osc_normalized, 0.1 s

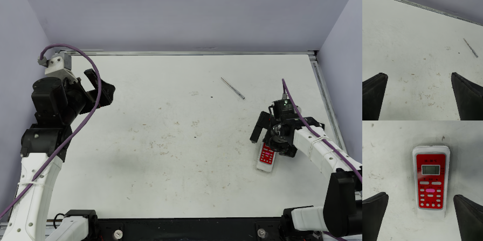R 278 -276 61, 41 -7 -91, -40 -91 -11, 90. L 333 259 302, 93 -18 -33, -3 -91 41, 90. Camera -153 26 947, 51 0 -86, -1 -100 0

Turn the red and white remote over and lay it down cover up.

[-0.003, 0.000, -0.007, -0.002, 0.009, 0.007, -0.99, 0.000, 0.000, 0.000, 0.000, 0.000, 0.000, -1.00]
